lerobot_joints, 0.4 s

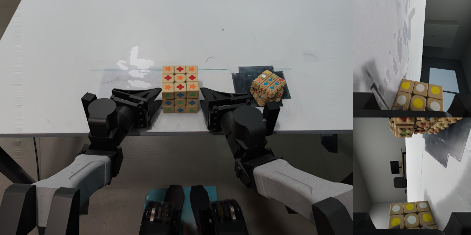R joints 20 127 80 39 9 93, 594 -24 50, 97 18 -15, -15 0 -99, 38. L joints -7 129 82 37 17 -90, 605 90 42, 91 -39 -16, 17 -2 99, 37. Camera 110 48 629, 59 0 -81, -2 -100 -1
{"right_j1.pos": 19.6, "right_j2.pos": 127.5, "right_j3.pos": 79.9, "right_j4.pos": 38.9, "right_j5.pos": 9.1, "right_j6.pos": 92.7, "right_grip.pos": 52, "left_j1.pos": -6.6, "left_j2.pos": 129.4, "left_j3.pos": 82.3, "left_j4.pos": 37.2, "left_j5.pos": 16.6, "left_j6.pos": -89.9, "left_grip.pos": 50}

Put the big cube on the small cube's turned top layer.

{"right_j1.pos": 19.5, "right_j2.pos": 127.6, "right_j3.pos": 80.4, "right_j4.pos": 39.1, "right_j5.pos": 10.5, "right_j6.pos": 92.7, "right_grip.pos": 52, "left_j1.pos": -6.0, "left_j2.pos": 129.2, "left_j3.pos": 82.5, "left_j4.pos": 37.6, "left_j5.pos": 14.8, "left_j6.pos": -89.6, "left_grip.pos": 52}
